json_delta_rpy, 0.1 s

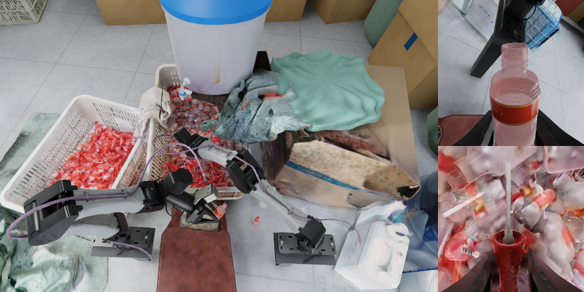R 470 115 262, 64 6 -76, 61 -64 46, 27. L 58 2 487, -26 -85 -46, -84 -4 54, 29. Camera -164 -1 1324, 50 0 -86, 3 -100 2

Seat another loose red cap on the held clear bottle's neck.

{"right": {"grip": 0.26}, "left": {"grip": 0.00}}
